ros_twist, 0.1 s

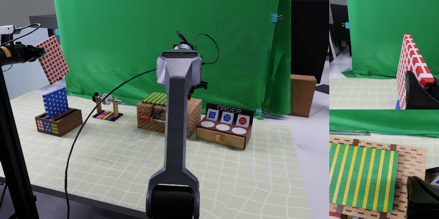R 548 -180 144, 53 4 -85, 7 -100 -1, 0. L 368 326 313, 99 -6 -8, -6 -99 9, 12. Camera -370 -413 490, 87 31 -39, 34 -94 0

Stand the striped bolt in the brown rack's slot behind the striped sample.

right_twist: {linear: {x: 0.000, y: 0.000, z: 0.000}, angular: {x: 0.00, y: 0.00, z: 0.00}}
right_gripper: {position: 0.000}
left_twist: {linear: {x: -0.029, y: 0.050, z: 0.007}, angular: {x: 0.17, y: -0.09, z: 0.05}}
left_gripper: {position: 0.000}
